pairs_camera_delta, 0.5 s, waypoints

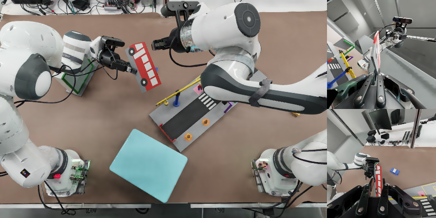R -15 -220 682, -54 -11 83, 82 -30 49, 30. L -122 -158 821, 83 43 -35, -46 19 -87, 3. Camera 1045, -1 -34 -94

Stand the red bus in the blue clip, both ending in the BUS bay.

R: rotation rx=+0.0 ry=+0.0 rz=+0.1 | L: position x=+9 y=-39 z=-17 rotation rx=+1.8 ry=+6.4 rz=-7.3 grip=-3
